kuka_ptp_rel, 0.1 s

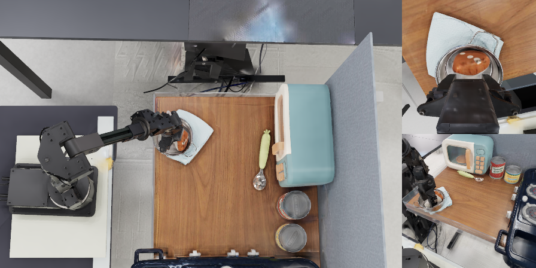R joints 32 10 38 1 41 45, 219 138 37, 1 1 -100, -26 -97 -1, 42. Camera 299 -81 1288, 0 18 -98, 100 4 1

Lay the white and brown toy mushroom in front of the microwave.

PTP_REL {A1 0.01, A2 0.07, A3 -0.10, A4 -0.04, A5 0.03, A6 0.07}
GRIP(41.7)
